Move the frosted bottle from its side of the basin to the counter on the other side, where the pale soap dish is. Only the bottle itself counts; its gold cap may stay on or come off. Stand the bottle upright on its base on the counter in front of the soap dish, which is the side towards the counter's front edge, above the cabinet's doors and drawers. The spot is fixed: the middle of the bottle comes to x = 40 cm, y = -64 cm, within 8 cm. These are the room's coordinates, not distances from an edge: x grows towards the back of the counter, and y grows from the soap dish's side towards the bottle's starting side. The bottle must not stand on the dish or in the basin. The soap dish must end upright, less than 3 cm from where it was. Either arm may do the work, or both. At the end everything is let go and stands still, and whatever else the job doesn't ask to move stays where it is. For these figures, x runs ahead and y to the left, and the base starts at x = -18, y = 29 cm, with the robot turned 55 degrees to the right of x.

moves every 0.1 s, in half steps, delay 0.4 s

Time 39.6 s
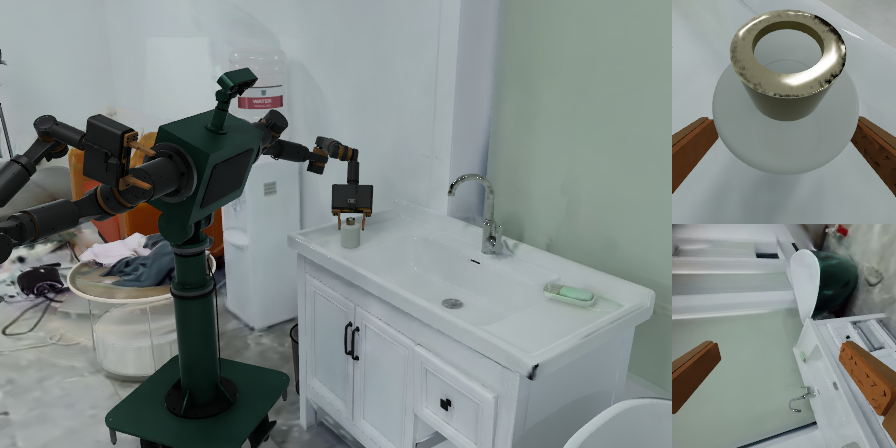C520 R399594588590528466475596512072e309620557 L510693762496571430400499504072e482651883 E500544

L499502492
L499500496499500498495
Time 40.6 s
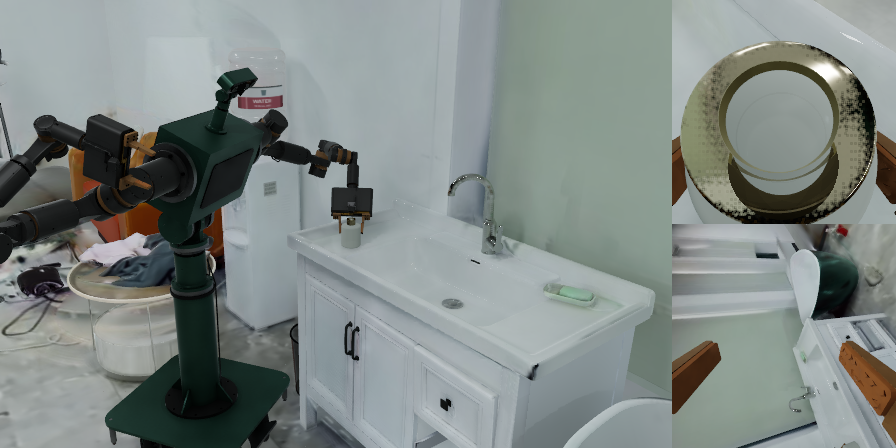C520 R399594588590528466475596512072e309620557 L510694758497570429400499504065e485654880 E500544

L510478505
L517480511
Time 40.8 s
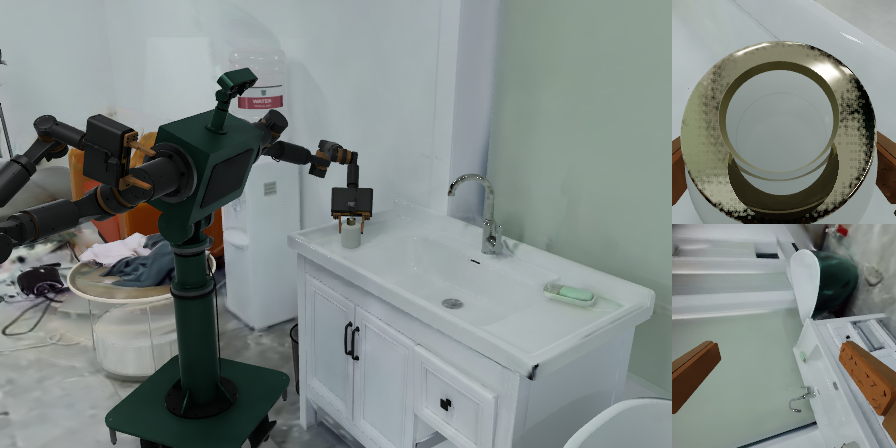C520 R399594588590528466475596512072e309620557 L510694758497570429400499504065e485654880 E500544

L521482511
L519482512
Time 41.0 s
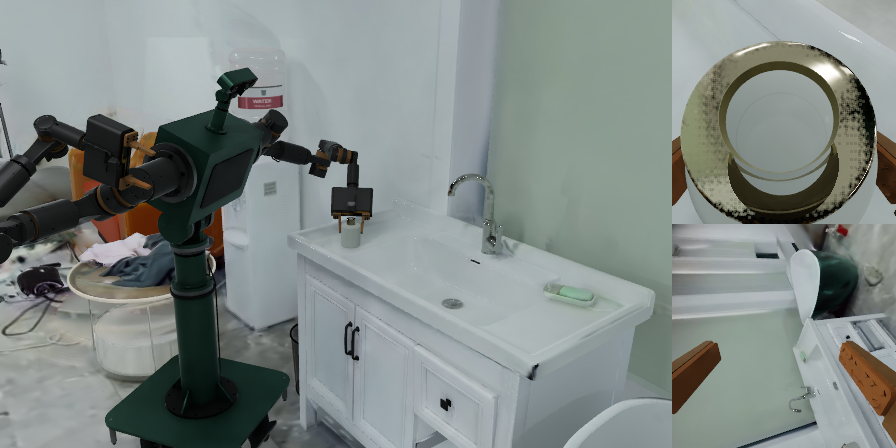C520 R399594588590528466475596512072e309620557 L510693758496571430400499504065e485653880 E500544

L519482512
L520482514
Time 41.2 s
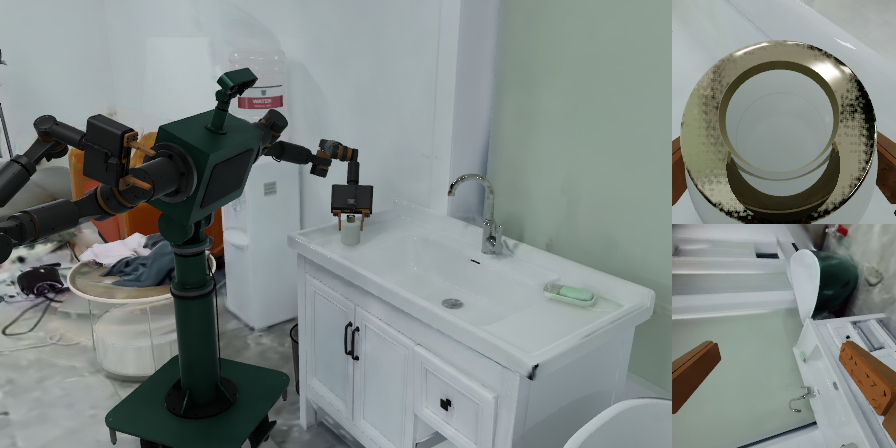C520 R399594588590528466475596512072e309620557 L510691759496571430400499505065e486653880 E500544

L522482513
L521482511
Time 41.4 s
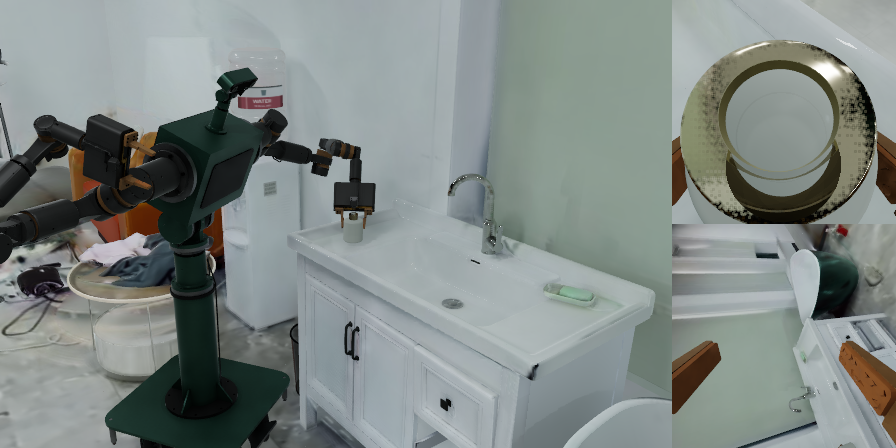C520 R399594588590528466475596512072e309620557 L512689760496571430400499505065e486652881 E500544

L519482512
L519482512
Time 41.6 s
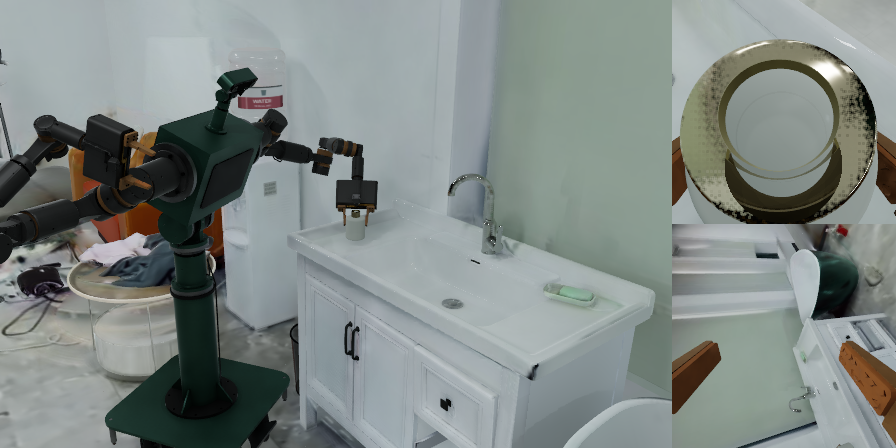C520 R399594588590528466475596512072e309620557 L514687761496571430400499505065e486651881 E500544

L511488507
L504494500
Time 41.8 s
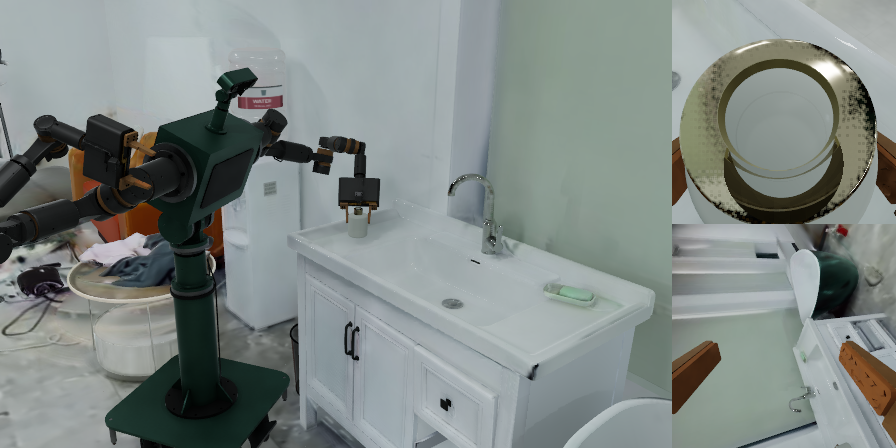C520 R399594588590528466475596512072e309620557 L516686763496571430400499505065e486650881 E500544

hold
hold
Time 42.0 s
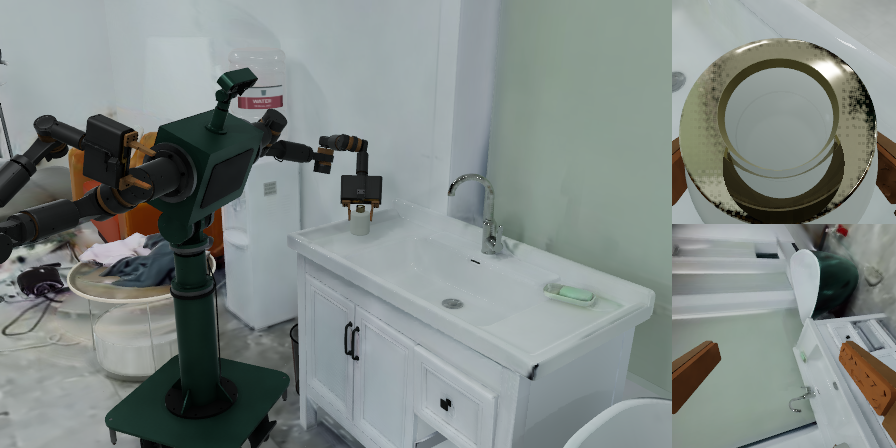C520 R399594588590528466475596512072e309620557 L518684764496571430400499505065e486650881 E500544

hold
B504497499
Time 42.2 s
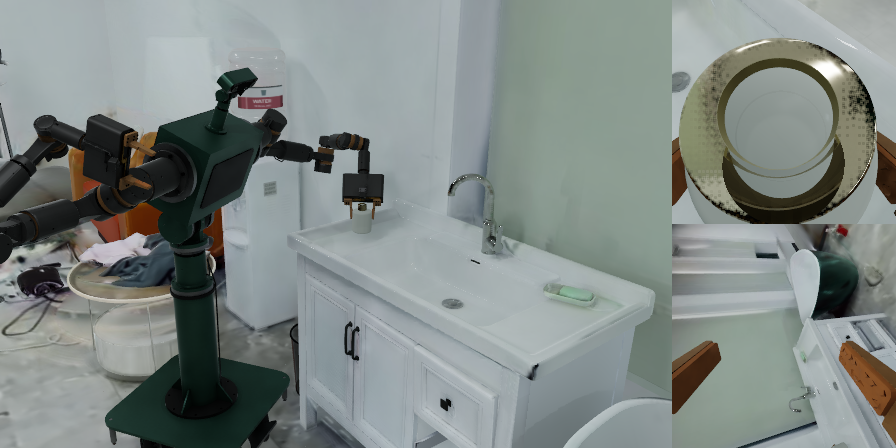C520 R399594588590528466475596512072e309620557 L519683764496571430400499505065e486649881 E500544

B507493498
B511490497
B514487497
B515486496
B515486495
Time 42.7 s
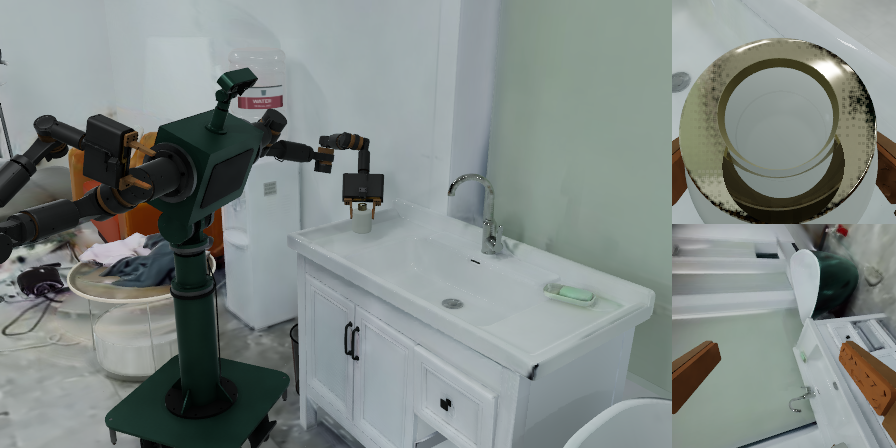C520 R399594588590528466475596512072e309620557 L520683764496571430400499505065e487649881 E500544

B515486495
B515486495
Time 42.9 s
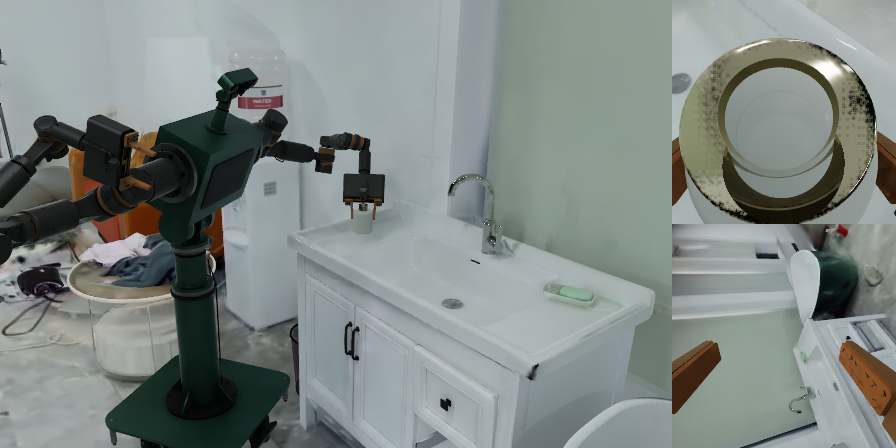C520 R400594586590528466475596512072e310620556 L520683763496571430400499505065e488649880 E500544

B515486496
B515486496
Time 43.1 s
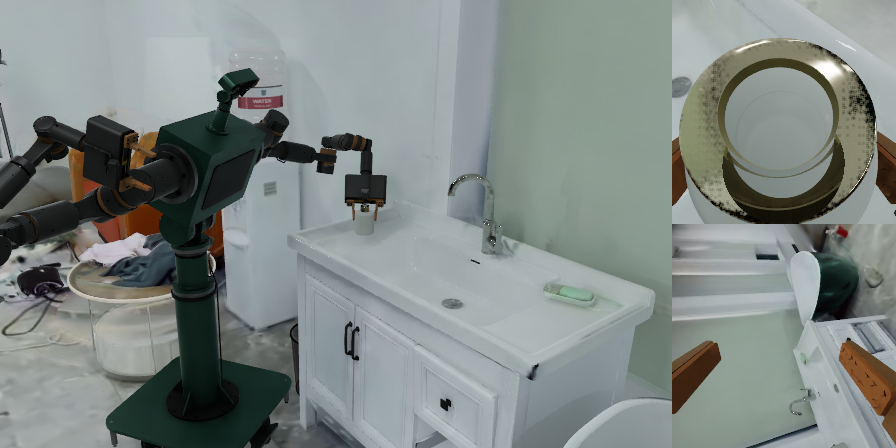C520 R401594584590528465475596512072e310620554 L522683760496571430400499505065e489649877 E500544

B515487496
B515487495
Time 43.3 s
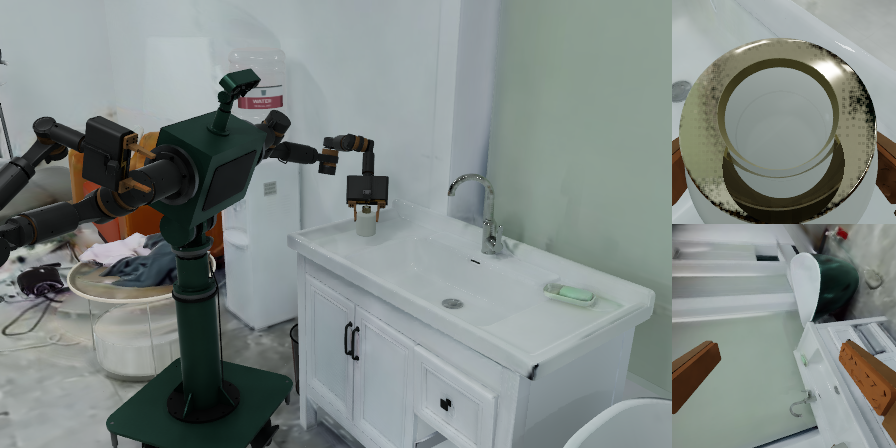C520 R401594582589528465475596512072e310620552 L523683757495571430400499506065e491649874 E500544

B515487495
B515486495
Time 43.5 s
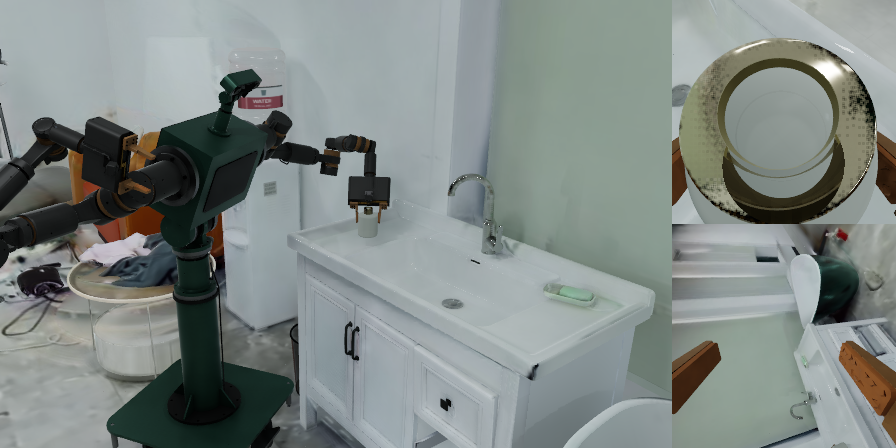C520 R402594579589528465475596512072e311620550 L524683754495571430400499506065e493649871 E500544

B515486495
B515486496
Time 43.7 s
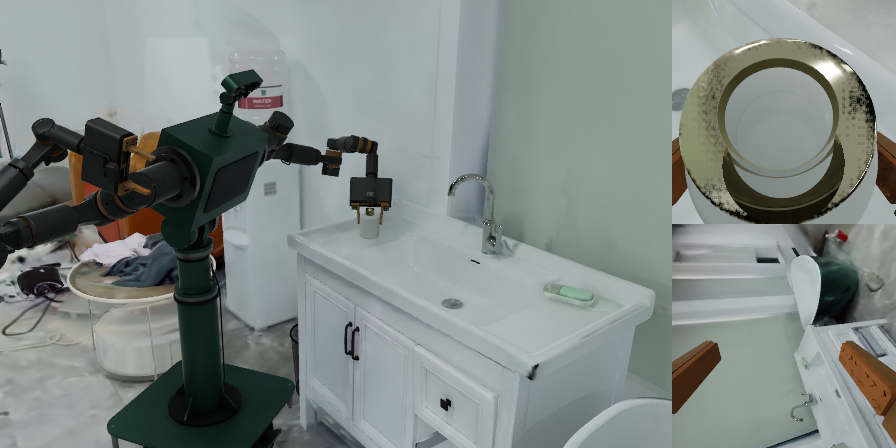C520 R402594577589528464475596512072e311620548 L526683751495571430400499507065e495649869 E500544

B515486496
B515486496
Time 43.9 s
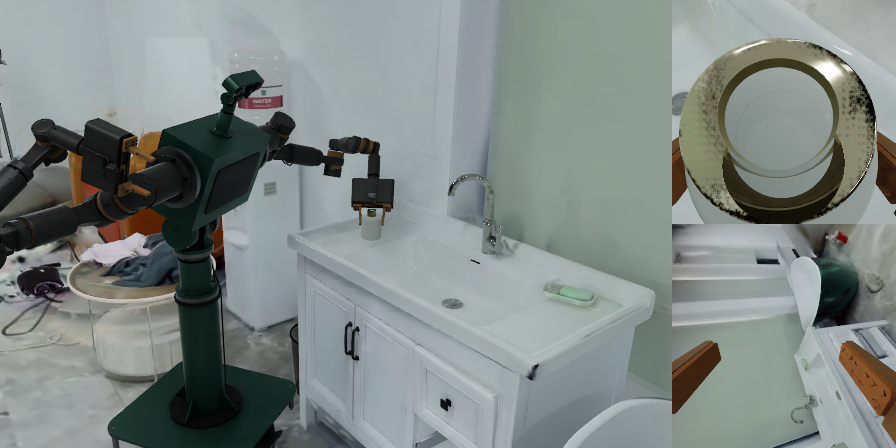C520 R403594575589528464475596513072e312620546 L527683748495571430400499507065e497649866 E500544

B515486495
B515486495
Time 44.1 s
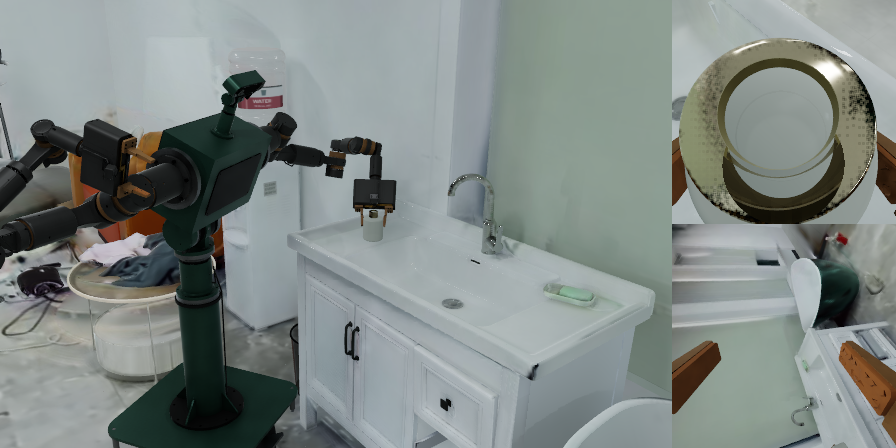C520 R403594573589528463475596513072e312620544 L528683745494571430400499508065e499649863 E500544

B515486495
B515486495
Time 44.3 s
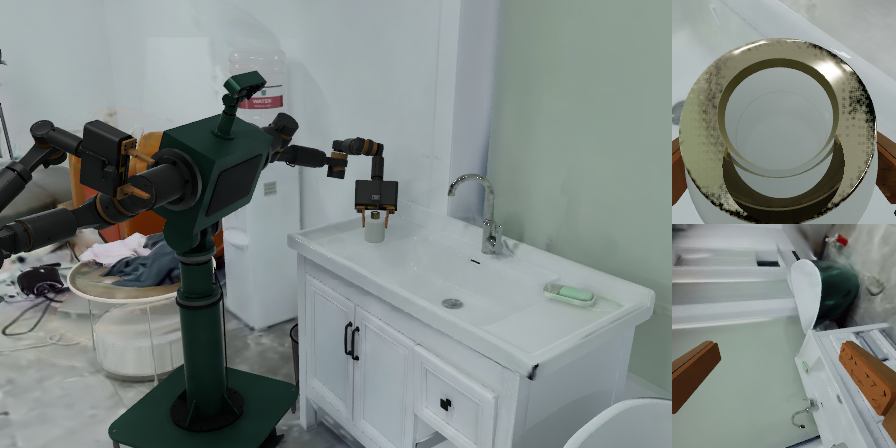C520 R404594570589528463475596513072e312620542 L530683743494571430400499508065e500649861 E500544

B515487496
B515487496
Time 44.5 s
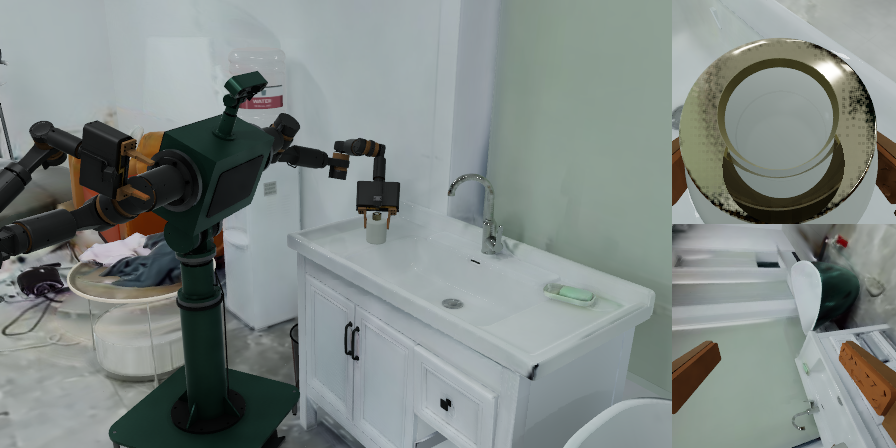C520 R404594568589528463475596513072e313620540 L531683740494571430400499508065e502649858 E500544

B514487496
B514486495
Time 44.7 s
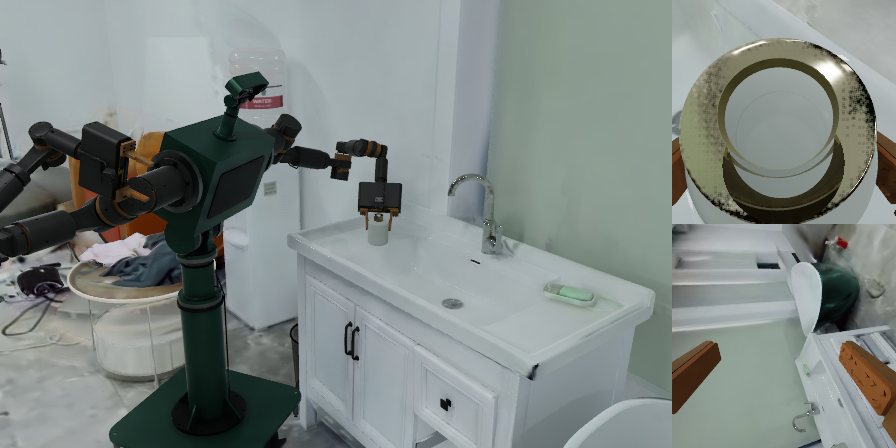C520 R405594565588528462475596513072e313620538 L532683737493571430400499509065e504649855 E500544

B515486495
B515486495
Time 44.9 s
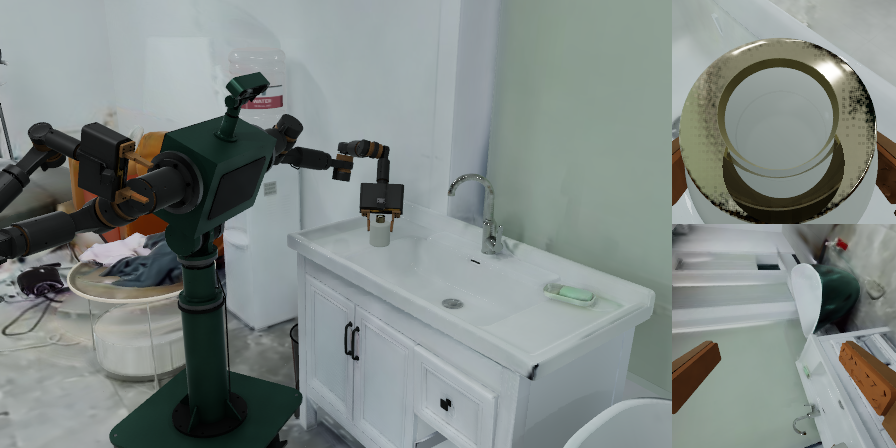C520 R405594563588528462476596513072e313620536 L533683734493571430400499509065e506649852 E500544

B515486495
B515486496
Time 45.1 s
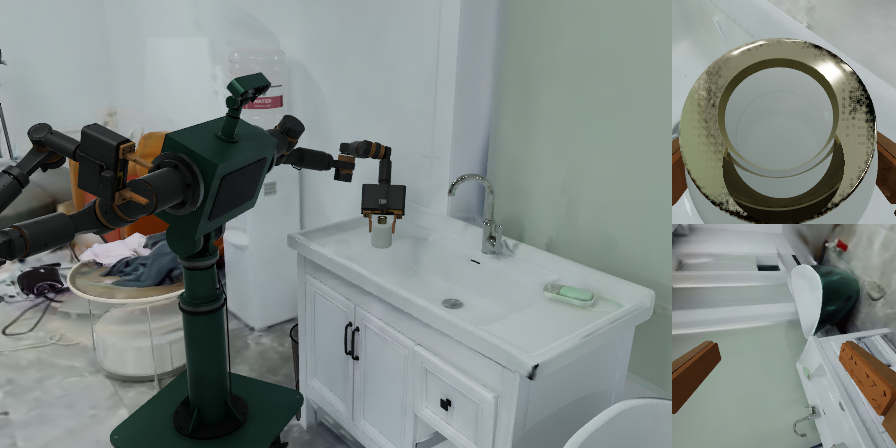C520 R406594561588528461476596513072e314620535 L534683731493571430400499510065e507649849 E500544

B515486496
B515486496
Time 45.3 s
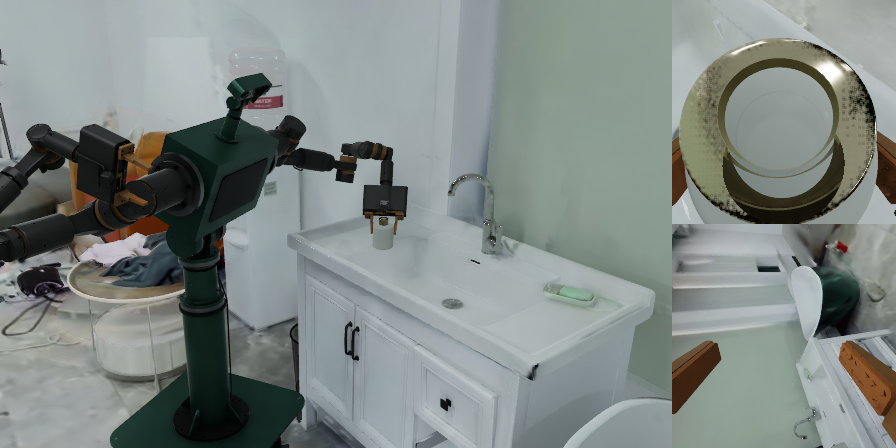C520 R406594559588528461476596513072e314620533 L536683728492571430401499510065e509649847 E500544

B515486495
B515487495
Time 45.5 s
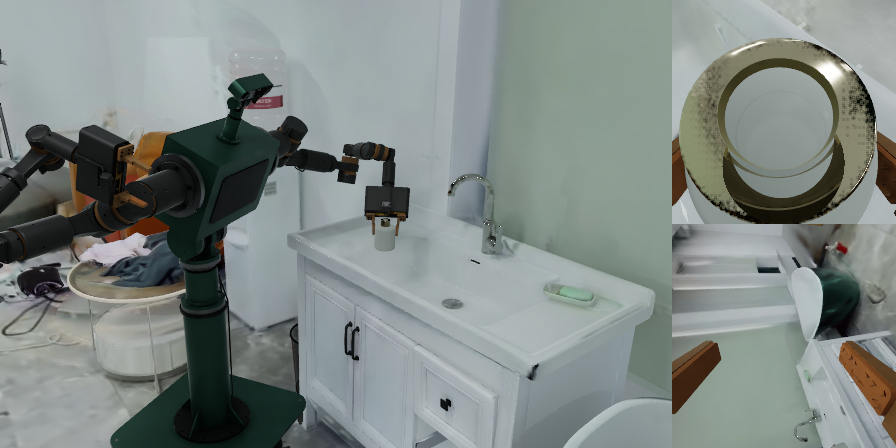C520 R406594556588528461476596514072e314620531 L537683725492571430401499511065e511649844 E500544

B515487495
B515487495
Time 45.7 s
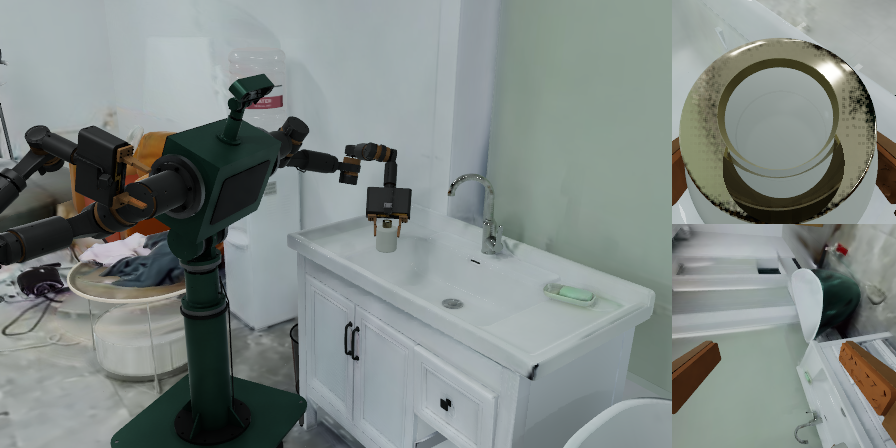C520 R407594554587528460476596514072e314620529 L538683722492571430401499511065e512649841 E500544

B515486496
B515486496
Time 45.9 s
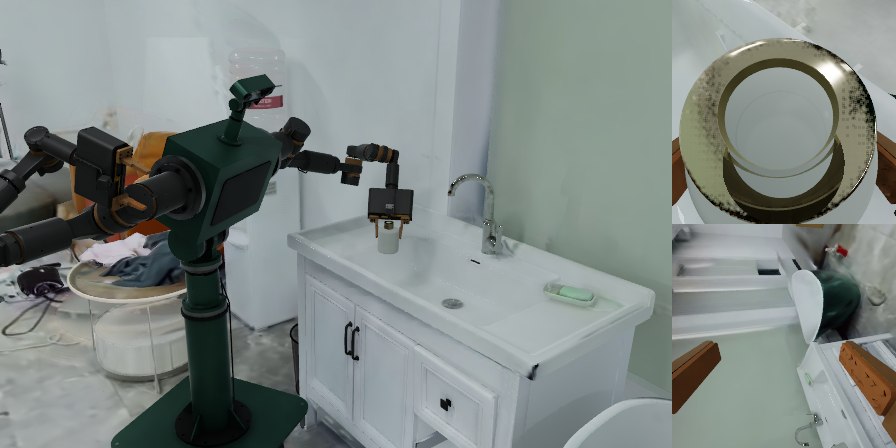C520 R407594551587528460476596514072e315620527 L539683719491571430401499511065e514649838 E500544

B515486496
B515486496
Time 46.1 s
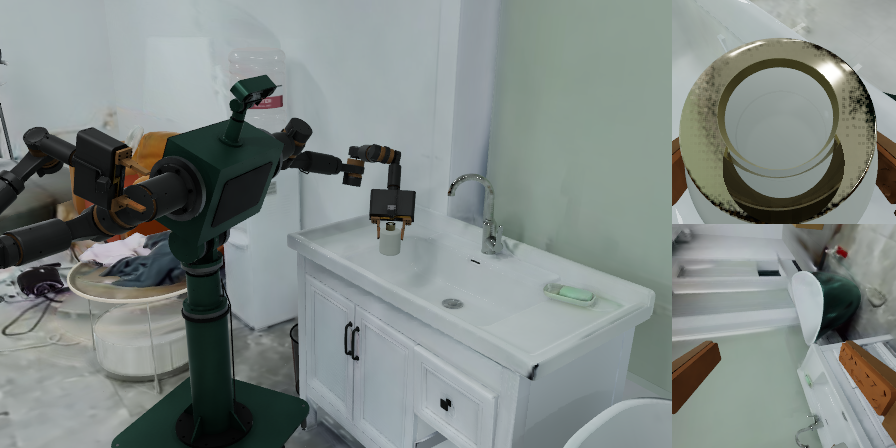C520 R407594549587528459476596514072e315620525 L540683716491571430401499512065e516649835 E500544

B515486495
B515486495
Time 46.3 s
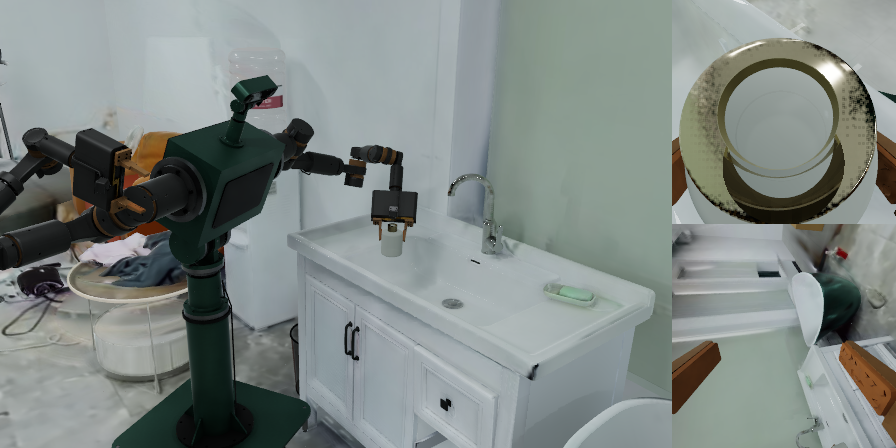C520 R408594547587528459476596514072e315620523 L541683713491571430401499512065e518649833 E500544

B515486495
B515487495
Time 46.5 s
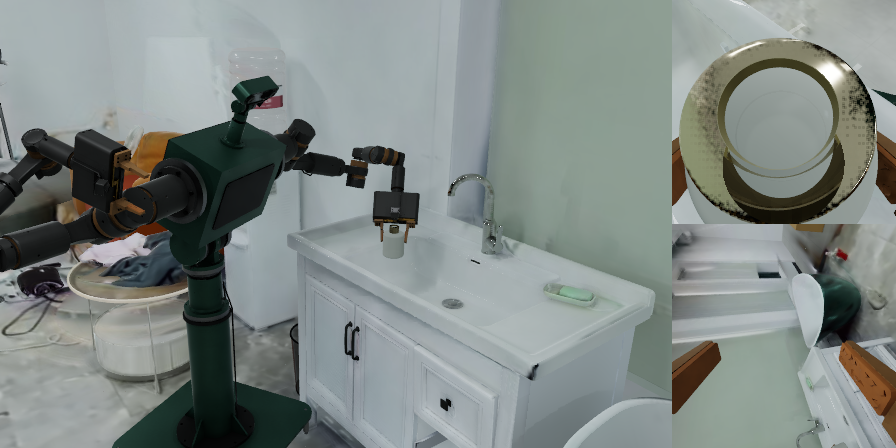C520 R408594544587528459476596514072e316620521 L542683710490571430401499513065e519649830 E500544

B515487495
B515487496
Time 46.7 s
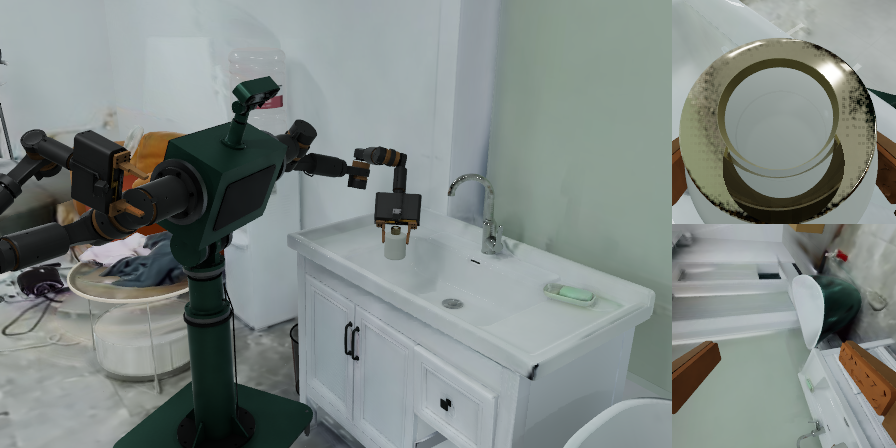C520 R409594542587528458476596514072e316620519 L544683707490571430401499513065e521649827 E500544

B515486496
B515486496
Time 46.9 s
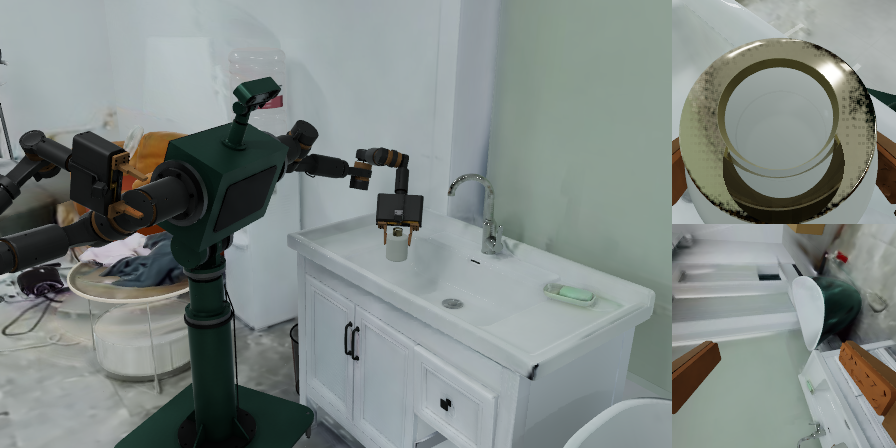C520 R409594540586528458476596514072e316620517 L545683704490571430401499514065e522649824 E500544

B515486495
B515486495
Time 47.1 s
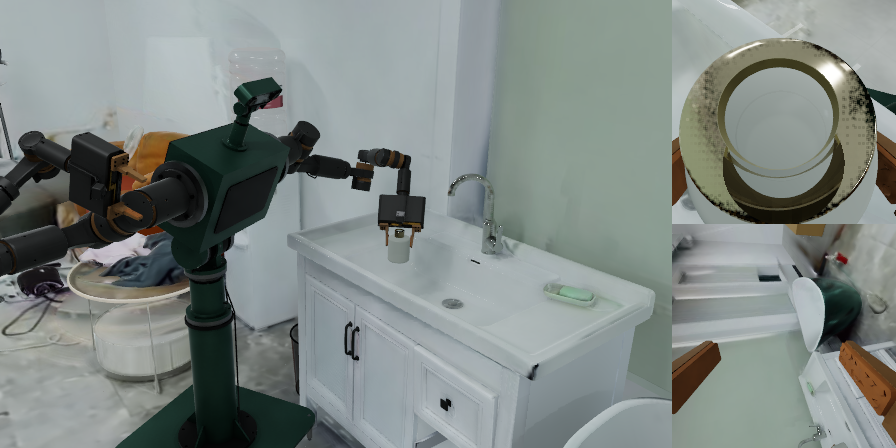C520 R409594537586528457476596514072e316620515 L546683701489571430401499514065e524649821 E500544

B515487495
B515487495
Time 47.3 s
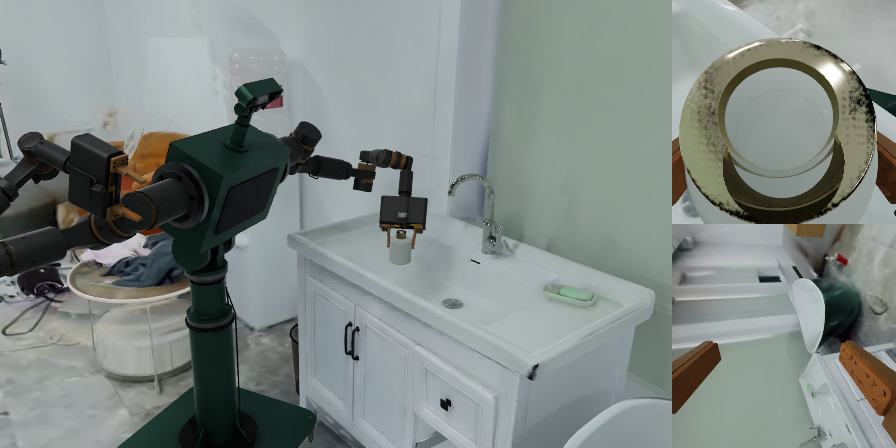C520 R410594535586528457476596514072e317620513 L547683699489571430401499515065e526649818 E500544

B515487496
B515486496
